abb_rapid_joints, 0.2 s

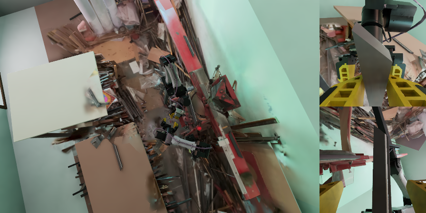R joints 141 88 54 -46 56 -85, -128 -29 127, 45 71 -55, -72 65 24, 87. L joints -87 65 41 -6 45 6, -101 -17 209, -68 -64 -36, -73 62 27, 27. Camera -248 -97 1397, 7 17 -98, 93 -36 0
T_ROB_R: MoveAbsJ [141.3,88.3,54.1,-46.5,56.5,-84.7], vmax, fine, tool0;
T_ROB_R: g_MoveTo 86.7;
T_ROB_L: MoveAbsJ [-86.6,64.9,40.8,-6.4,45.4,5.8], vmax, fine, tool0;
T_ROB_L: g_MoveTo 27.1;

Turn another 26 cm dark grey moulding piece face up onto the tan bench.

T_ROB_R: MoveAbsJ [139.2,86.6,52.9,-40.4,55.1,-90.8], vmax, fine, tool0;
T_ROB_R: g_MoveTo 85.6;
T_ROB_L: MoveAbsJ [-86.6,65.1,41.1,-6.8,45.2,5.8], vmax, fine, tool0;
T_ROB_L: g_MoveTo 0.0;
